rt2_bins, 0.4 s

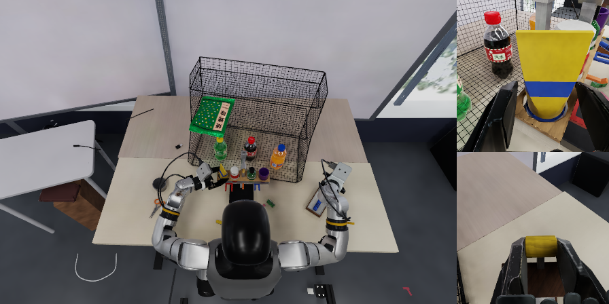R 319 -382 160, 69 -53 -49, -61 -79 0, 24. L 329 65 147, 46 -86 -21, -88 -47 1, 49. Camera -150 38 1027, 55 1 -83, 0 -100 -1

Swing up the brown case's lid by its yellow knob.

0 155 107 119 144 150 127 255 128 128 128 128 128 128 99
